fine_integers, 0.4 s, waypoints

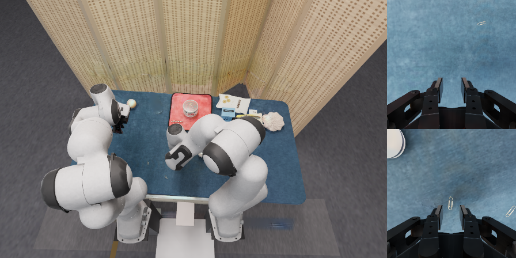R 296 17 61, 0 0 -100, -90 43 0, 27. L 391 324 234, 0 0 -100, -100 6 0, 28. Camera -196 -44 1231, 51 -2 -86, -1 -100 2
29631,1710,6084,16754,-26522,-30,2678,39115,32428,23351,21527,-22849,51,2821

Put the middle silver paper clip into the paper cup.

29835,1833,3311,15897,-27094,12,2701,39116,32429,23351,21534,-22817,60,2835
